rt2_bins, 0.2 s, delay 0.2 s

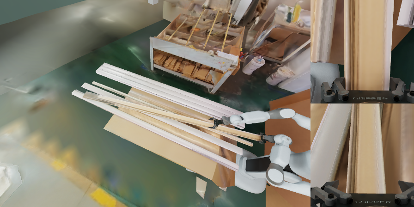R 791 -72 104, 56 13 -82, 22 -98 0, 101. L 223 -199 65, -3 -32 -95, 22 -93 31, 74. Camera 1179 606 1304, 23 -45 -86, -88 -47 1

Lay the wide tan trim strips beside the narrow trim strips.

0 129 128 128 128 128 128 0 128 128 128 128 128 128 172
